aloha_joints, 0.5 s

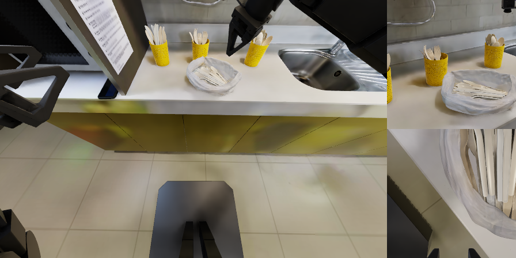R joints -85 34 70 -99 -85 -12 89, 590 -91 202, 21 27 -94, 78 -62 0, 16. L joints -8 -40 40 141 81 -11 -51, 395 266 266, 82 -57 4, -57 -82 0, 99. Torso joints 80. Base. Camera 218 26 363, 51 -1 -86, 0 -100 1
[-0.144, -0.694, 0.706, 2.466, 1.413, -0.185, -0.884, 0.99, -1.492, 0.590, 1.219, -1.725, -1.484, -0.212, 1.545, 0.16, 0.080, 0.000, 0.000, 0.000]

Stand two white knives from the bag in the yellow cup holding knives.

[-0.144, -0.694, 0.706, 2.466, 1.413, -0.185, -0.883, 0.99, -1.492, 0.590, 1.219, -1.725, -1.484, -0.212, 1.545, 0.17, 0.080, 0.024, 0.004, 0.000]
